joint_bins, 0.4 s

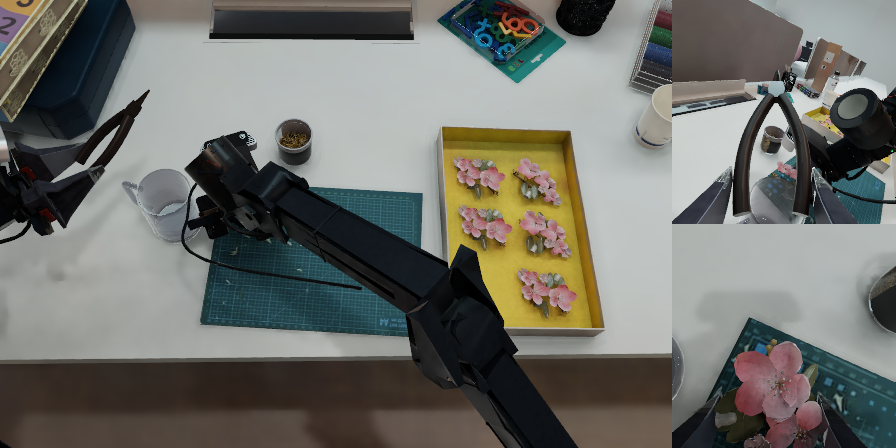R joints 49 141 123 -43 16 24, 420 111 31, 48 18 -86, 35 -94 0, 59. L joints 23 100 45 58 80 -19, 396 285 191, 55 -83 0, -79 -53 31, 49. Camera -3 -5 851, 43 -2 -90, -1 -100 2

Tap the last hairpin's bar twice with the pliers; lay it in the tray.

119 81 70 163 103 106 134 128 128 128 128 128 128 86
